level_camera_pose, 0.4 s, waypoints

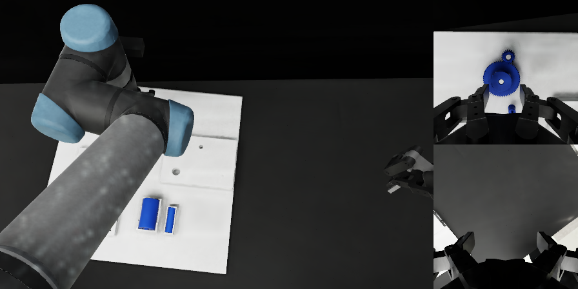R 271 539 117, 2 100 1, 77 -1 -64, 85. L -186 793 376, 0 100 1, 99 0 -10, 44. Camera 848, 0 93 36, 100 0 0
R568635279502600501577499436085 L454698344500600501599500490044

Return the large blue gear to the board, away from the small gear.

L453700346500600501599500490044
